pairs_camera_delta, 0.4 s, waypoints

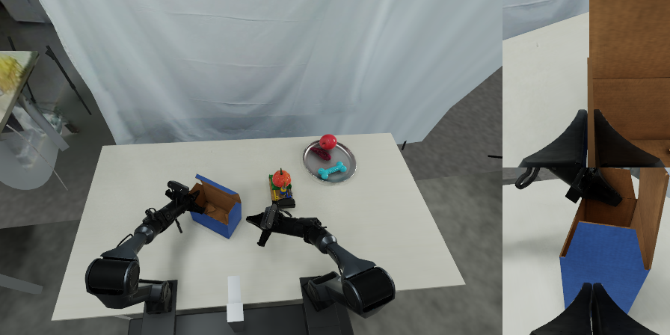R -2 183 927, -85 -3 52, 35 -78 52, 0. L -214 99 1022, 39 -34 85, 88 40 -24, 3. Camera 1054, 3 -56 -83

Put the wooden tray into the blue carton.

R: position x=+0 y=+0 z=+0 | L: position x=+5 y=-2 z=+1 rotation rx=+0.8 ry=+0.9 rz=+0.7 grip=-3
